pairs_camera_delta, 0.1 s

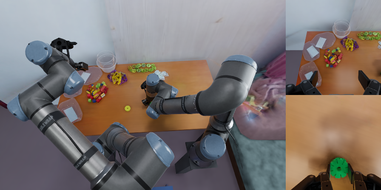R 60 68 1193, 1 51 86, 92 -35 19, 39. L -336 -126 822, -2 3 100, 100 -6 2, 87. Camera 1079, -2 -51 -86

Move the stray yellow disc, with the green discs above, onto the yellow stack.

R: position x=+0 y=-11 z=-18 rotation rx=+0.0 ry=-0.1 rz=-0.2 grip=-9
